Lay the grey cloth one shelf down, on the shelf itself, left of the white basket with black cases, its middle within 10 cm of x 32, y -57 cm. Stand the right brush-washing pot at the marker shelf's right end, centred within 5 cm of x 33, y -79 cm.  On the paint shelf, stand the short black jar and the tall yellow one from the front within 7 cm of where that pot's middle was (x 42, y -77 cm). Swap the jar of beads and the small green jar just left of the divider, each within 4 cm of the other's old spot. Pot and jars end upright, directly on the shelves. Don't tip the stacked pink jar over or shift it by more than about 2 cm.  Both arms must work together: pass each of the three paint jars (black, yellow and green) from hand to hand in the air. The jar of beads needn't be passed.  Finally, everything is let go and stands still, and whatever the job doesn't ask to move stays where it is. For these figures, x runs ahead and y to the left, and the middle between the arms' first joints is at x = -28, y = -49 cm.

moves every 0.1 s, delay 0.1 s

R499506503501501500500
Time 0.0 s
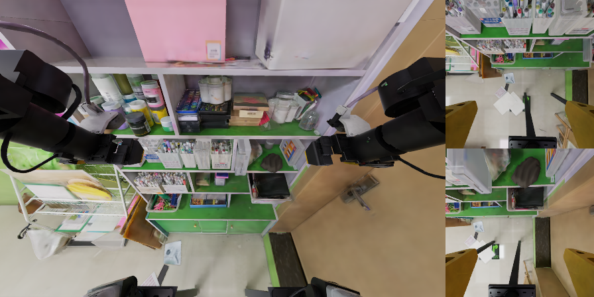C542 R574569307500589545600501498094 L430567307499589546600501500094

R498511506502501500500
R496522511505503499500
R493528514508505499500
R492522508507505499500
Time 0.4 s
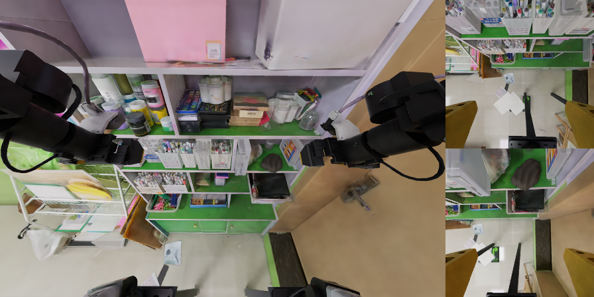C542 R573578313501587549600501497094 L430567307499589546600501500094

R493523507506506499500
R494524512508507499500
R493530514509507499500
R495522507505506499500
